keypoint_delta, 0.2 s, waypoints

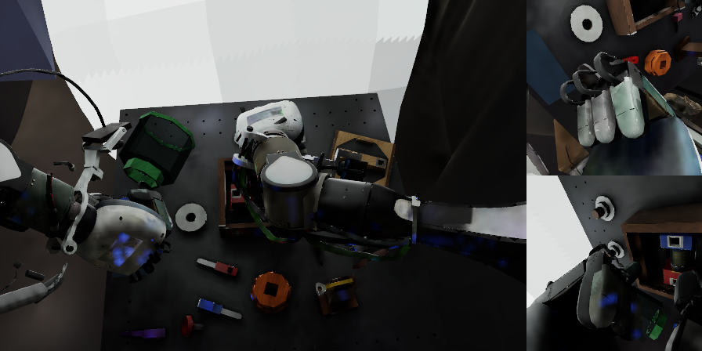R -1 616 360, -49 87 0, 2 2 -100, 41, tips 40 104 67, 42 37 74, 23 74 2, 36 73 -13, 47 71 -29. L -190 602 280, -23 91 34, 89 34 -32, 52, tips 34 -111 79, 31 -31 82, 25 -73 17, 41 -70 5, 56 -67 -8. Camera 690, 0 86 50, 100 0 0

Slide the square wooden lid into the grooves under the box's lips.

R537492510502498515492497501t500500500i500500500 L504501490498495514511493520t500500500i500500500
